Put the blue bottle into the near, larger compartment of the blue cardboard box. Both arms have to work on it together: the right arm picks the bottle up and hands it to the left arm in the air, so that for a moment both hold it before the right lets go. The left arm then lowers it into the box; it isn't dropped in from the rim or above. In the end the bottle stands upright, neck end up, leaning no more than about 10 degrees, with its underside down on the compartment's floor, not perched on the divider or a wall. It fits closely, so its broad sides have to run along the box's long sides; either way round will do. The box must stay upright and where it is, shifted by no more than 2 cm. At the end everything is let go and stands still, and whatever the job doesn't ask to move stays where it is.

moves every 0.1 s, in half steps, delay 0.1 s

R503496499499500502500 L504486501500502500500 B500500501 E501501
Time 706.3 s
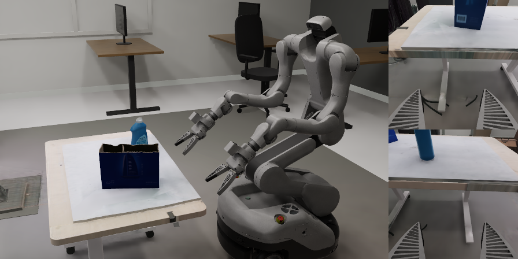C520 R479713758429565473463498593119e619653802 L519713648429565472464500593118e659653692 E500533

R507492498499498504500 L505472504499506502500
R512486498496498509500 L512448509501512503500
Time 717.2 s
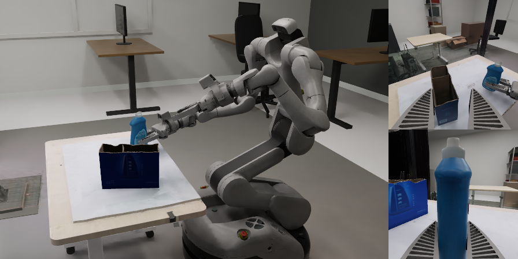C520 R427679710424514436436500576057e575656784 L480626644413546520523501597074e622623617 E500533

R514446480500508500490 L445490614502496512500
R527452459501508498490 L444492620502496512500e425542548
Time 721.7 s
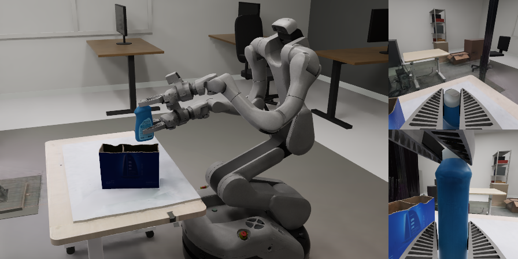C520 R437661695416514448448500585075e587655774 L438630698406530513514501599033e580630639 E500533

R499500502500500500532
R499500502500500500523
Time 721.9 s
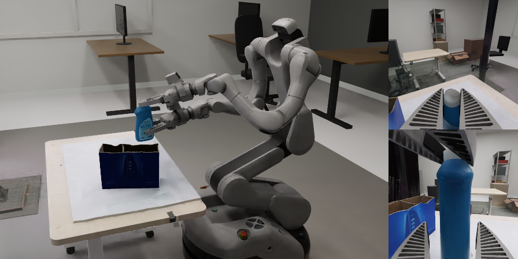C520 R437661695416514448448500585103e587655774 L438630698406530513514501599033e580630639 E500533

R499500502500500500510
hold
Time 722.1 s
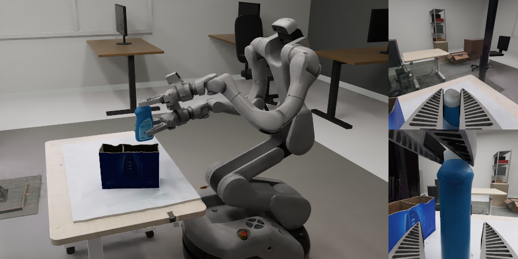C520 R437661695416514448448500585118e587655774 L438630698406530513514501599033e580630639 E500533

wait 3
R512498509500498500500
R524496516500496500500
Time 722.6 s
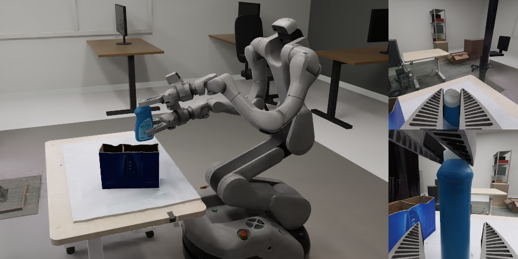C520 R437660695416514448447500585118e587655774 L438630698406530513514501599033e580630639 E500533

R548496530502492501500
R567496542502490501500
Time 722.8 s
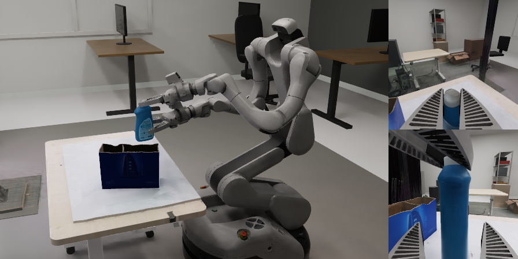C520 R440659697417513446446500584118e590655777 L438630698406530513514501599033e580630639 E500533

R576500547503488499500 L503490488
R577500545501486498500 L502480477500502500490
